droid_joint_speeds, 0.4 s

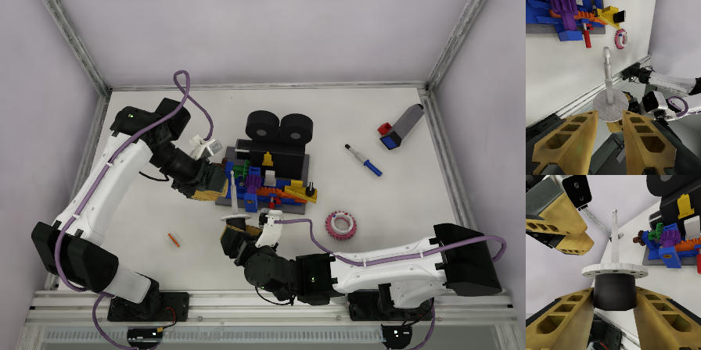R joints 89 80 47 6 49 67, 128 70 217, 76 58 -30, 25 -68 -69, 42. L joints -21 86 91 -93 44 -8, 192 107 269, -23 -65 -72, -14 -71 69, 30. Camera -159 -4 966, 49 2 -87, 0 -100 -2

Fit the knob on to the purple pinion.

[0.10, 0.14, -0.12, 0.46, 0.15, 0.32, 1.00, 0.01, 0.05, -0.01, 0.03, -0.02, 0.39, 0.47]
